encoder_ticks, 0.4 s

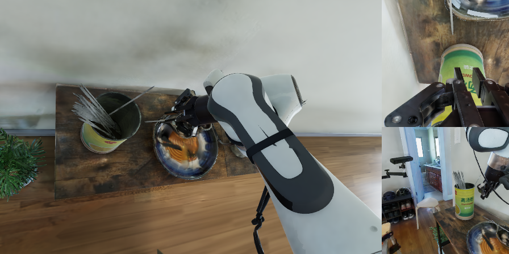R joints -11 18 -4 -110 31 124 -122, 613 -79 201, 10 38 -92, -99 4 -9, 19. Camera 447 197 769, 20 -51 -84, -12 -86 49
1924,2258,2000,797,2398,3464,655,19

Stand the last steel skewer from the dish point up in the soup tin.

2050,2416,1945,891,2143,3544,820,19
